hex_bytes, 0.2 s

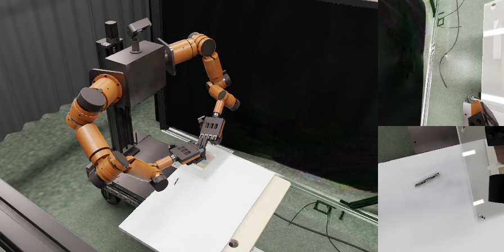R 10 1273 1507, 7 97 21, -100 7 1, 0, tips -93 -88 133, -86 -95 127, -43 -76 100, -37 -90 42, -19 -109 34. L 130 1319 1742, 16 91 39, 25 35 -90, 151, tips -95 46 167, -184 204 102, -160 228 98, -37 91 43, -18 109 35. Camera 1351, 0 56 83, 100 0 0

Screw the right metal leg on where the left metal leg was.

85677C7ED800800800FFF800800800800800800800800800800800800800800800800800800800800800000800800800800800800800800800800800800800800800
